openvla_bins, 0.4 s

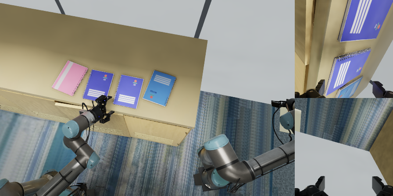R 783 20 1429, -7 -14 99, -99 9 -5, 88. L -198 34 1351, 54 -38 75, -9 -91 -40, 88. Camera 1753, 0 -35 -94

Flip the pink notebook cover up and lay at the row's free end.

128 128 128 128 128 128 255 94 42 154 82 126 66 255
